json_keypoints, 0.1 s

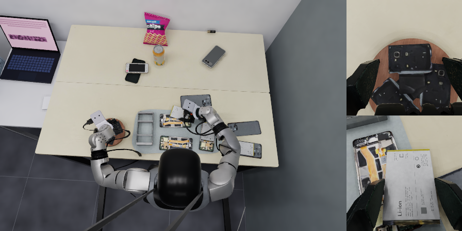R 352 -3 30, 17 75 -64, 97 -23 -2, 63. L 253 369 50, 44 36 -82, 62 -79 -1, 81. Camera -22 26 1009, 34 1 -94, 7 -100 1
{"right": {"points": [332.3, -93.0, 107.3, 311.9, 6.4, 30.9, 392.9, -12.9, 29.6]}, "left": {"points": [200.5, 325.5, 149.0, 284.4, 329.0, 49.7, 222.6, 408.3, 51.1]}}

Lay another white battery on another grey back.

{"right": {"points": [340.3, -109.4, 112.5, 347.2, -9.4, 37.6, 411.1, -39.8, 36.4]}, "left": {"points": [199.8, 325.9, 153.5, 284.7, 328.5, 54.7, 222.3, 408.9, 55.6]}}
